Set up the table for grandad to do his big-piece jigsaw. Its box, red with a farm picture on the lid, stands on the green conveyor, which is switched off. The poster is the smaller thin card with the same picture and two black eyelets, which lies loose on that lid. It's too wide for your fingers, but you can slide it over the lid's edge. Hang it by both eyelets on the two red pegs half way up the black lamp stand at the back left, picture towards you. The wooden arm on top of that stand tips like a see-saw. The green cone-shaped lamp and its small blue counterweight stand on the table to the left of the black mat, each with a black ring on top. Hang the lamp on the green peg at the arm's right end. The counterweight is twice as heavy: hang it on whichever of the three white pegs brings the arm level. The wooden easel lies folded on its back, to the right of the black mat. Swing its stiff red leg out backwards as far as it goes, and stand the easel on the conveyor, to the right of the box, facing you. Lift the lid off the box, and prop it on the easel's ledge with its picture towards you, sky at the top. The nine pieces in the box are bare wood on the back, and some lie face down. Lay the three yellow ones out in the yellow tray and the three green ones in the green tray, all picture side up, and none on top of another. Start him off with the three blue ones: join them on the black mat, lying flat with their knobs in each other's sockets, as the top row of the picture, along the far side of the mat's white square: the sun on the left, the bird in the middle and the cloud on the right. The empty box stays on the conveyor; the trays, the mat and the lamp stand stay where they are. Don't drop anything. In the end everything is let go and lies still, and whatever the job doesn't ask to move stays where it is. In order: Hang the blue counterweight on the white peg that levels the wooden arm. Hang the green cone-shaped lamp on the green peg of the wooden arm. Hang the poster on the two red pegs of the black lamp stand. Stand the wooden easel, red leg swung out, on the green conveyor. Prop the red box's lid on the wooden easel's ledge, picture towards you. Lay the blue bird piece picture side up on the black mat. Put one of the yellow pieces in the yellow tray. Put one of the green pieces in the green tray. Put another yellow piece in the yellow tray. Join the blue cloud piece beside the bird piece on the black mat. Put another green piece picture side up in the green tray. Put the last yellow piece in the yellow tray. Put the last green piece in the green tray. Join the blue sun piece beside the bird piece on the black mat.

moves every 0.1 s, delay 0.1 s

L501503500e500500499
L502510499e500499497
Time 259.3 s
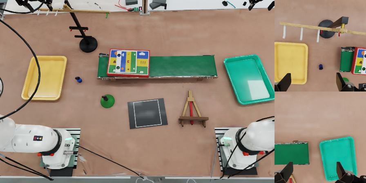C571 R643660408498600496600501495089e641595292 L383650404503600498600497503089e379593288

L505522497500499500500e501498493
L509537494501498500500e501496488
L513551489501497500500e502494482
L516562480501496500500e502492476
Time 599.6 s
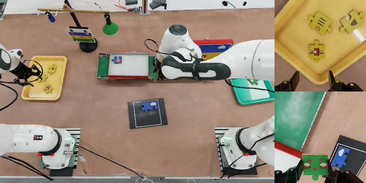C571 R525717348487599493541499409051e614596284 L339728345514598486570500571062e369589270

R545498481503490502490
R547498480503489503490
R552499480503488503490
R544499483503490502490
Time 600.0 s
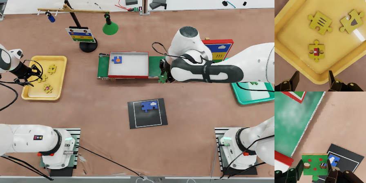C571 R537717344488599491550499413051e621593279 L339728345514598486570500571062e369589270

R547499484503490502490
R548499484503489502490
R553500483503488502490
R545499485502490502490
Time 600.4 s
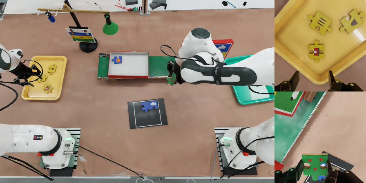C571 R549717342489599491557499418051e628591274 L339728345514598486570500571062e369589270

R547499484502490502490
R549498484502489502490
R554499483502488501490
R546499484502490501490
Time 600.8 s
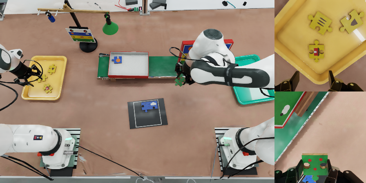C571 R560717340488599490564500423051e634589269 L339728345514598486570500571062e369589270

R548498485502489501490
R550498485502488500490
R556499486502487500490
R548499488502489500490
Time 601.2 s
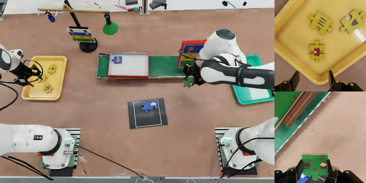C571 R572716338488599488569500428051e640589264 L339729345514598486570500571062e369589271

R550500489503488500490
R552500489503487499490
R557500489503486499490
R548500489502489499490
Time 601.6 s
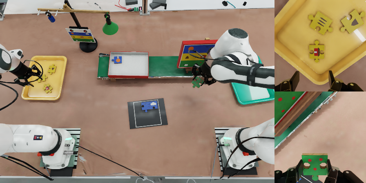C571 R584716338489599487575500434051e645589260 L339728345514598486570500571062e369589271

R548500489502489499490
R550500489503487499490
R554501490503486499490
R545501490503488500490
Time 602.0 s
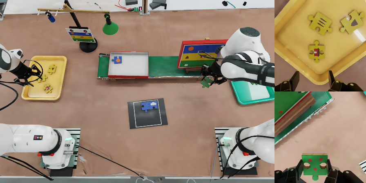C571 R595716338490598486580499440051e649589256 L339728346514598486570500571062e369589271

R546502489502488500490
R547503489502487500490
R552504489502486500490
R542504489503489500490
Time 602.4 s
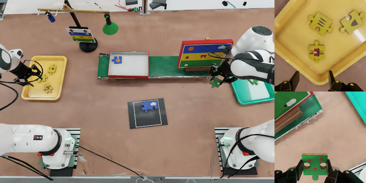C571 R609716338491598484585500448051e652590252 L339728345514598486570500571062e369589271

R543505489503489500490
R544506489502487500490
R549507489502486500490
R539506489502488500490
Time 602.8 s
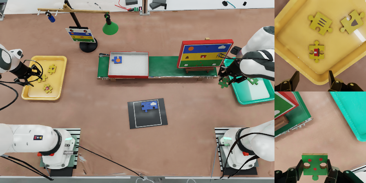C571 R620717338492598484589500454051e654591250 L339728345514598486570500571062e369589271

R540507490502488500490
R540509489502487500490
R545510490502486500490
R536509489502488500490e511505487
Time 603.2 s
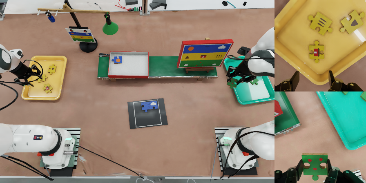C571 R633719338493598483593500462051e655591249 L339728346514598486570500571062e369589271

R537511490501488500490e510504490
R538513491501487500490
R541515491501485500490
R532513493501487500490
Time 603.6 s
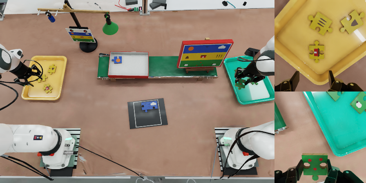C571 R645722338493598482595501470051e657591249 L339728346514598486570500571062e369589271

R535515494501487499490
R538518497500486499490
R544521499500485499490
R537519501501488498490
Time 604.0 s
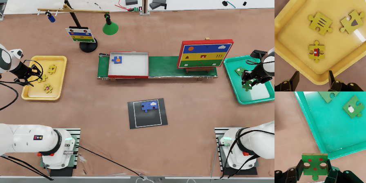C571 R654724336493598481597503477051e658592249 L339728346514598486571500571062e369589271

R538522502501488498490
R538526502500487498490
R541530502500486498490
R534526502500488497490
